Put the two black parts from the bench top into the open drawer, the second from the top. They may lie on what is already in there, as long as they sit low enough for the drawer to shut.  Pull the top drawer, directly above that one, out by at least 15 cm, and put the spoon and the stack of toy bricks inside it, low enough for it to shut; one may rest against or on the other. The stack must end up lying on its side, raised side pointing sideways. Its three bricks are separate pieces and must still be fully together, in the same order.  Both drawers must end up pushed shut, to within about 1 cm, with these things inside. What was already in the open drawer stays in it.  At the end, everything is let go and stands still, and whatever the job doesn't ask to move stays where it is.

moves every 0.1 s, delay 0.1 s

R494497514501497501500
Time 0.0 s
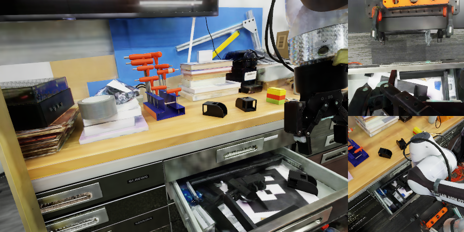C520 R573550323510597477403504475087e606435236

R489495528502493502500
R484492540502490502500
R486494536501491502500
R485495539501490501500
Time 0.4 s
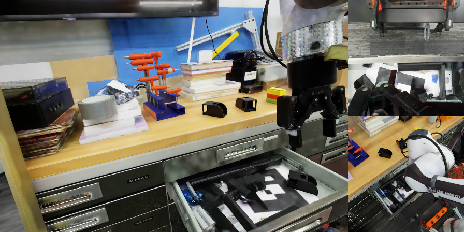C520 R571548329509598480405503470087e605434239

R484495543502489502500
R482493548502488502500
R485495539502490501500
R484495540502490501500
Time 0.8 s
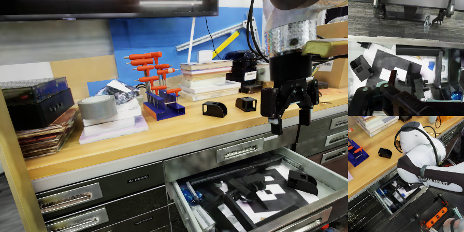C520 R566546340509598483408501462087e602433248

R483495543502489502500
R482493547502488502500
R486494539502490502500
R485494541502490502500
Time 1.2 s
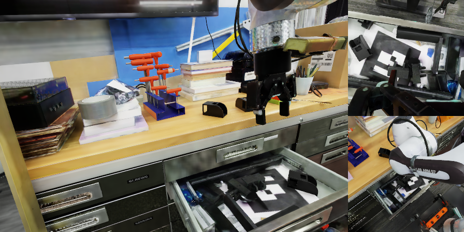C520 R562544351508599486412500453087e600433257

R484494543502489502500
R482493548503487502500
R485495540502490501500
R485495541502490501500
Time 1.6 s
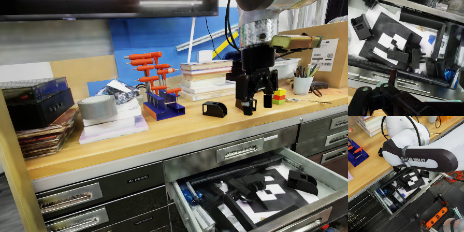C520 R557542362506599489416499445087e597434265

R484495543502489501500
R483493548503487502500
R486494540502490501500
R486495541502490501500
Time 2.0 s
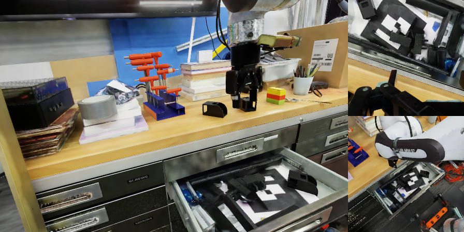C520 R553540373505600492422499437087e595435273

R485494543502489501500
R483493547502488502500
R486494539502490501500
R486494540501490501500
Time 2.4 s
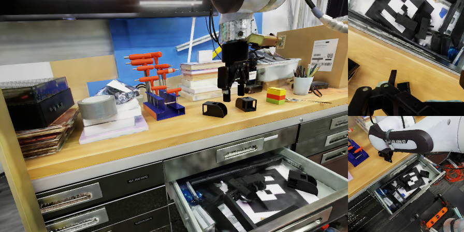C520 R548538384503600496428499430087e592438281

R485494542501489501500
R484492546501488501500
R487494537501490500500
R488505536500490500500
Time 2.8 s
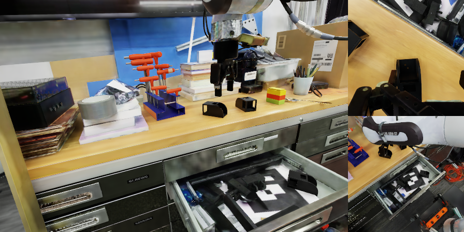C520 R543536395501600499435499424087e590441288

R488515535500490500500
R491516528500492499500
R494522521500494499500
R497523514500496499500
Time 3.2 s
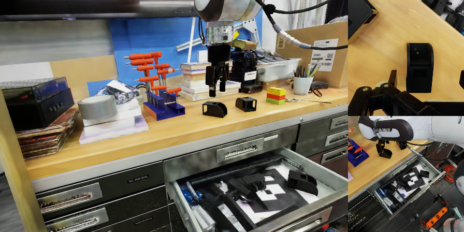C520 R540540403500600499441499419087e588445296

R498523510
R499516508
R500513507
R500511506
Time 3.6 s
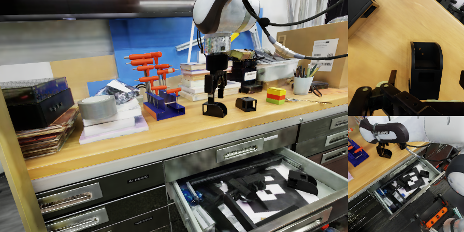C520 R540546405500600498442498419087e586448300

R500511505
R501511504
R501512503
R501512502
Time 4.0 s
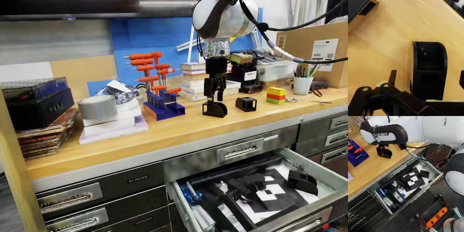C520 R539549406500600498442498419087e586449301

R502512502
R502510501
R502507501
R502504501
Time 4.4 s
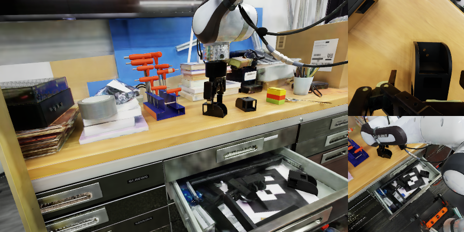C520 R539552406500600498442498418087e586450302

R502502500
R502502500
R502502500
R502502500
R502502500
R502502500
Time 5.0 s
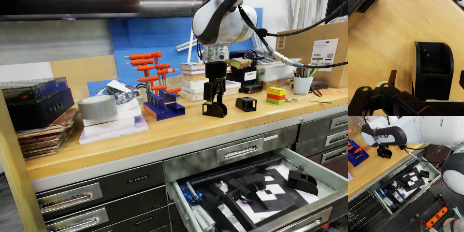C520 R539552406500600499442499418087e586450302

hold
hold
R501499499
R501498499
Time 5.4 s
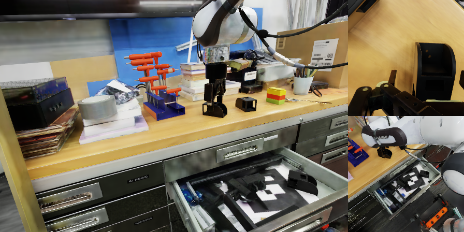C520 R539553407500600499443499418087e586450302

R501498499
R501498499
R501498499
R501498499
R501498499
R501498499
R501498499
R501499499
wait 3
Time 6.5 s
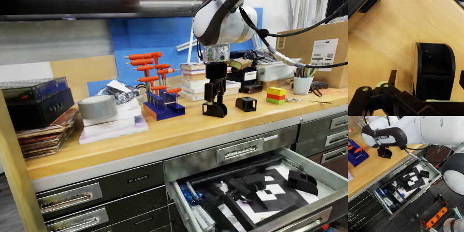C520 R540553406500600499443500418087e586450302

hold
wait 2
R500500500500500500460
R500500500500500500460
R500500500500500500460
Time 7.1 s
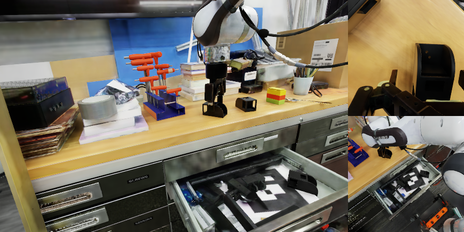C520 R540553406500600499443500418080e586450302

R500500500500500500460
R500500500500500500460
R500500500500500500460
R500500500500500500460
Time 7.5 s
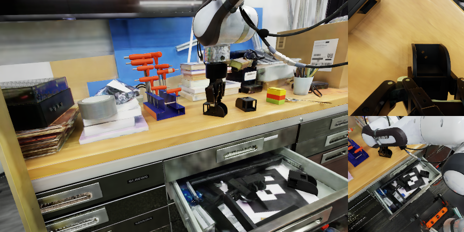C520 R540553406500600499443500418045e586450302

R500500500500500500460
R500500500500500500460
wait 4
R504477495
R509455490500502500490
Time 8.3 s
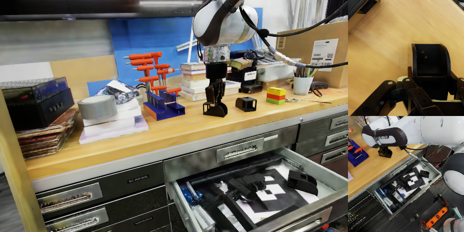C520 R540553406500600499443500418045e586449301

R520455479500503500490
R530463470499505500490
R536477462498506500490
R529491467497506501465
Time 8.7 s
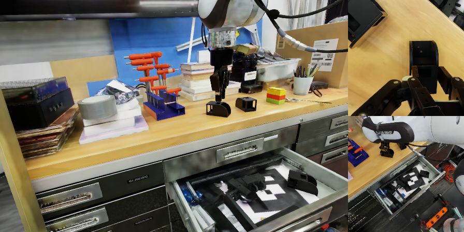C520 R545541403501600502442502419030e589444294

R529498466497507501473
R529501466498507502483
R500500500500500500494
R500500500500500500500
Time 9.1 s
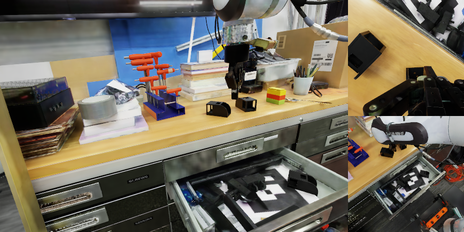C520 R554540395502600500439502421000e592440286

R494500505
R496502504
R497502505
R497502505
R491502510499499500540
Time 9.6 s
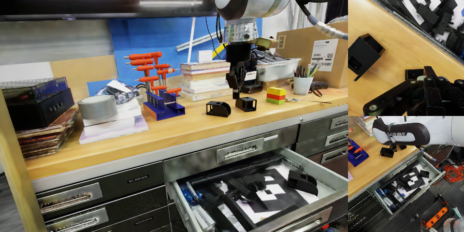C520 R554539394502600501439502421000e593439285

R485502516499498501540
R479501522499497501540
R476501526499497501540
R474502527498497501540
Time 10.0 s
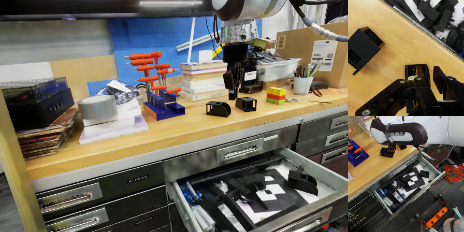C520 R551539397502600501440502420026e592440287

R474503527498497501540
R476508525497497501540
R478513523497497500537
R484520517496497500528
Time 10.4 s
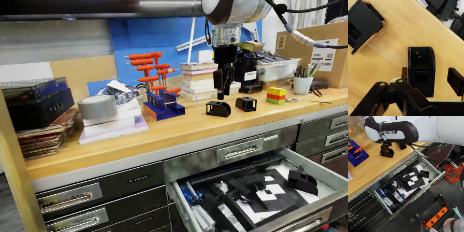C520 R545540403500600502443502418065e589444293

R489522512496498500518
R493522509497499500508
R495514508
R495511508
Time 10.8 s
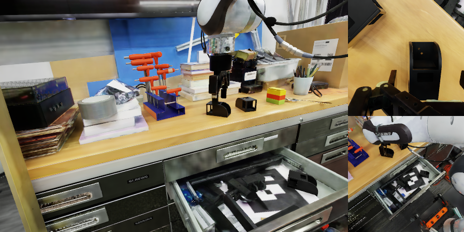C520 R543547405501600500444500417088e587447298

R495509508
R495510508
R496511507
R496512507
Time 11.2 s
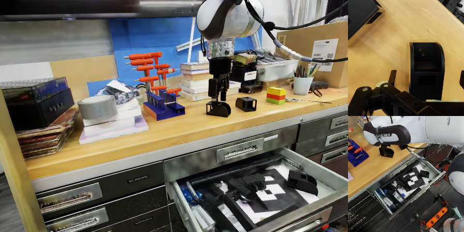C520 R542549405501600500444500417088e587448299

R496512506
R497511505
R497508505
R497505504
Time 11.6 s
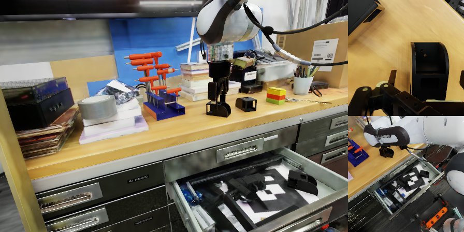C520 R542552406500600499444500417088e587448300

R497503504
R498503504
R498502504
R498503504
R498503504
R498503504
R498503504
R498503504
R498502504
R498501503
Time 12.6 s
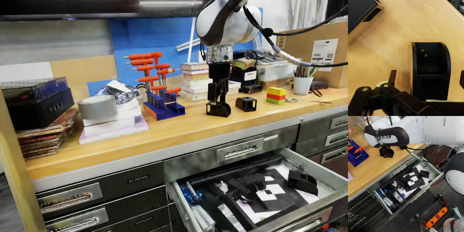C520 R542553406500600499444500417088e586449301

R498500503
R498499503
R498499503
R499499503
R499499503
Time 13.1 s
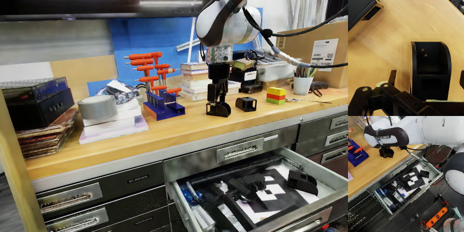C520 R542553406500600499444500417088e586449301

R500499503
R500500502
hold
hold
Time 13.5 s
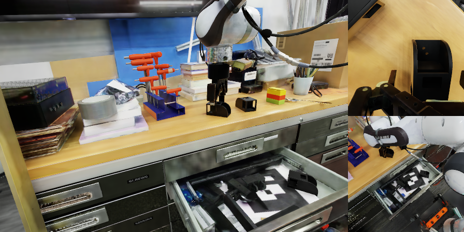C520 R541553406500600500445500417088e586449301

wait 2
R501499501500500500460
R501499500500500500460
R501499500499500500460
R500500499499500500460
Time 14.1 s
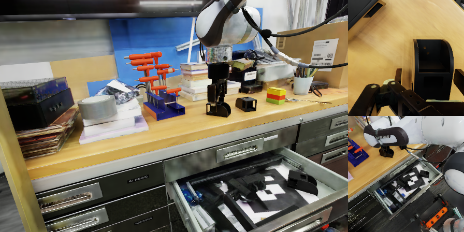C520 R541553407500600500444500417069e586449302

R500500499499500500460
R500500499499500500460
R501500498499500500460
R501500498499500500460
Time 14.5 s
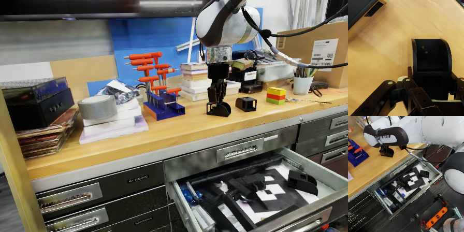C520 R541553407500600500444500417045e586449302

R501500498499500500460
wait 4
R505478493
R509456488499501500490
R519454479500504500490
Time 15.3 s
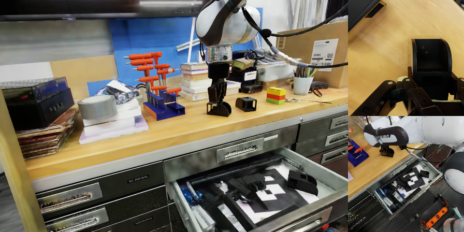C520 R542552407500600499444499417045e587449301

R528459470500505500490
R534472462500507500490
R527486465500506501490
R528495462500507501490
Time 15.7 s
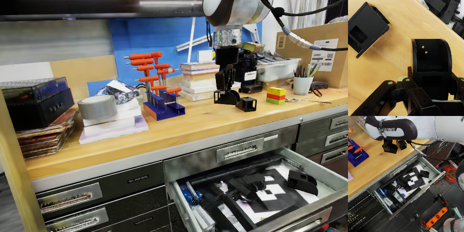C520 R549541403501600499442500418045e590444294

R530499460500508502490
R534500458501509502490
R527499465502508502490
R528498465503508502490
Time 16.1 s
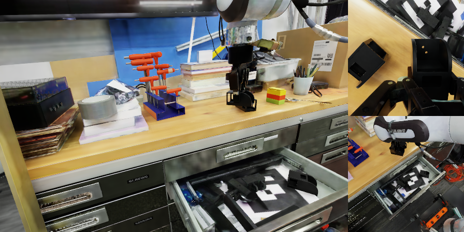C520 R558541394502600497438499421045e593440287

R528498463503509502490
R532499461503510503490
R526499467503509503490
R527499466503509503490
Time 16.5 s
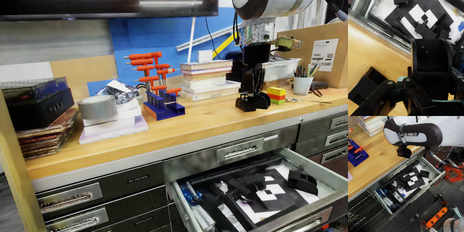C520 R567541386503600497434499425045e596436278

R528500464503509503490
R531501462503510503490
R524500468503508503490
R523505468504509503490
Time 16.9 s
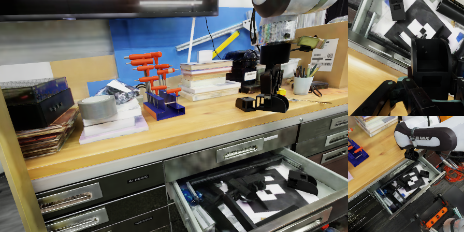C520 R577542378503600496430499429045e599434270

R523511467504510503490
R526517464504511502490
R520514470503509502490
R517520473504509502490
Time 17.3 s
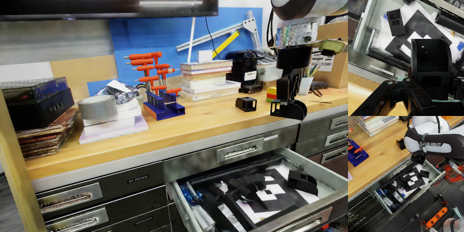C520 R585546370502600496426499433045e601433263

R514526476504510502490
R515534476504511502490
R512528480503509502490
R508531484503509502490
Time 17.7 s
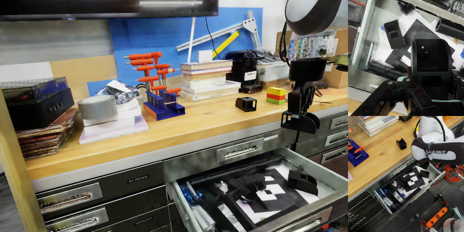C520 R590554364502600497421499438045e602433261

R504534488503509501490
R503541489503510501490
R501535491503508501490
R502538492502508501490
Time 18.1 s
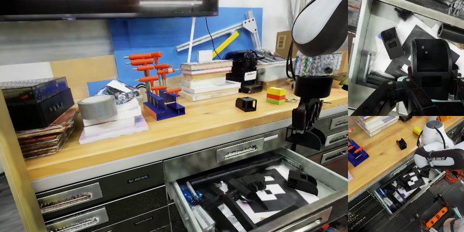C520 R592564360501600497418500443045e602433263

R502540494502509501490
R502545494503510501490
R501536495502509501490
R501538494502508501490
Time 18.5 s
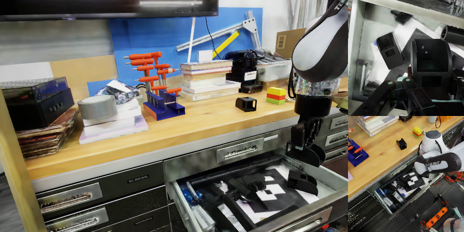C520 R592576358501600498415500447045e601434270

R501539495502508501490
R501544495502508501490
R501534495502507501490
R501536497502507501490
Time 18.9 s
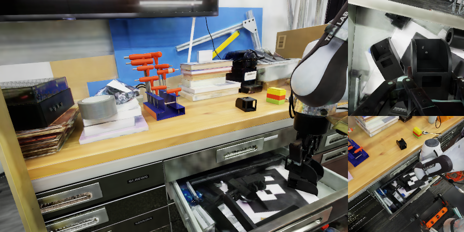C520 R593588357501600498413500450045e600437280

R501537499502506501490
R501533499502505501490
R501533499502505501490
R500530501502504501490
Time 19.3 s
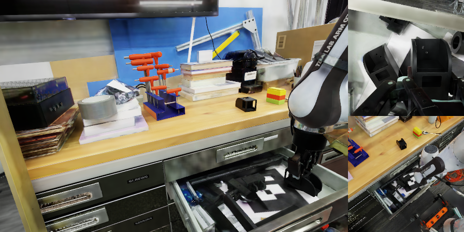C520 R593598356501600497412500452045e599441290

R500526503502503501490
R500522504502503501490
R500515505502502501490
R501512505503502501490
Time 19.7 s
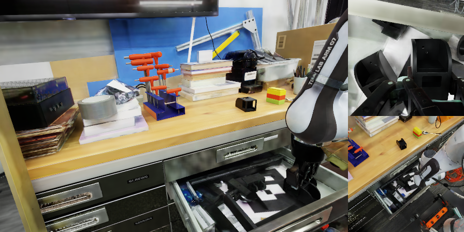C520 R593606355501600497412499453045e598445297

R501509505503502501490
R501508504502502500490
R501508503
R501508503
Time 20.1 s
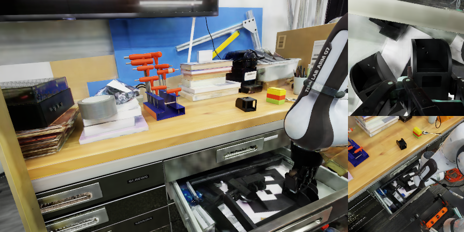C520 R593610355500600497411499454045e598447301

R501509503503502500490
R501506503503502500490
R501504503
R501500503
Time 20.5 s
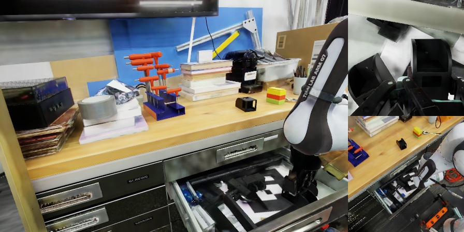C520 R593612355500600498411499454045e598449303

R501499503
R501499503
R501499502
R501499502
R501499502
R501499502
R501499502
hold
